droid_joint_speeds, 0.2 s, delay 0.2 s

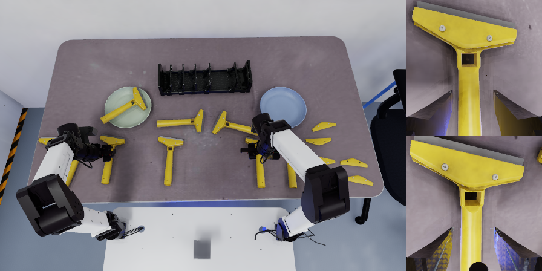R joints 15 98 62 -56 3 16, 270 -232 38, -5 -5 -100, -1 -100 5, 42. L joints 24 92 52 -44 18 24, 272 367 35, 20 -25 -95, -2 -97 25, 42. Camera 11 -6 964, 35 0 -94, 1 -100 0

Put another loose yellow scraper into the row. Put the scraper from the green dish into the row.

[0.13, 0.53, 0.91, -0.30, -0.04, -1.35, 0.36, -0.61, 0.64, 1.32, -0.57, -0.49, 0.41, 0.37]
